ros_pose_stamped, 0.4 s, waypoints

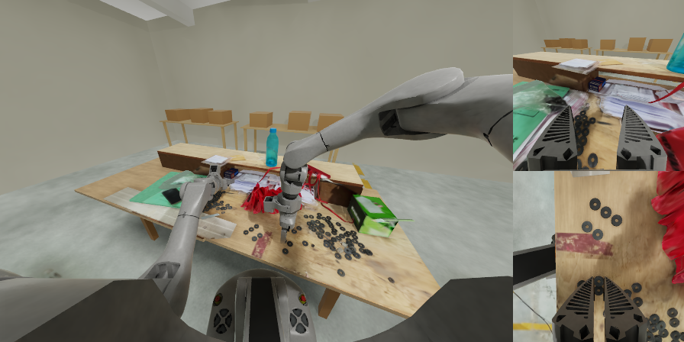R 188 -99 25, 0 0 -100, 94 -33 0, 22. L 515 223 123, 89 0 -45, 0 -100 0, 119. Base. Camera -238 23 585, 89 0 -46, 0 -100 0
right_pose: {position: {x: 0.1876, y: -0.0986, z: 0.0246}, orientation: {x: -0.816, y: -0.578, z: -0.002, w: 0.000}}
right_gripper: {position: 0.0216}
left_pose: {position: {x: 0.5145, y: 0.2230, z: 0.1231}, orientation: {x: 0.851, y: 0.001, z: 0.525, w: 0.002}}
left_gripper: {position: 0.1187}
base: {forward: 0.0000, left: 0.0000, turn_left: 0.000}

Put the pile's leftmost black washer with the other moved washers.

right_pose: {position: {x: 0.1861, y: -0.0984, z: 0.0220}, orientation: {x: -0.816, y: -0.578, z: -0.002, w: 0.001}}
right_gripper: {position: 0.0123}
left_pose: {position: {x: 0.5148, y: 0.2230, z: 0.1233}, orientation: {x: 0.851, y: 0.001, z: 0.524, w: 0.002}}
